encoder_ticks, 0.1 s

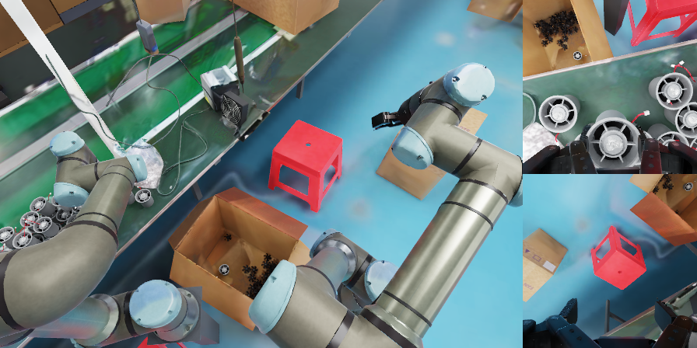R joints 45 -128 111 -96 -72 -40, 372 -366 1150, 48 -3 -88, 1 100 -3, 88. L joints 101 -93 125 -122 -90 -24, 375 514 848, -1 0 -100, -59 81 0, 51. Camera -157 32 1779, 54 -3 -84, -8 -100 -1
2559,594,3312,951,1233,1591,88,3200,986,3470,658,1019,1771,51

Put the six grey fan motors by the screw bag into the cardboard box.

2559,594,3312,951,1233,1591,88,3191,982,3474,658,1019,1763,35
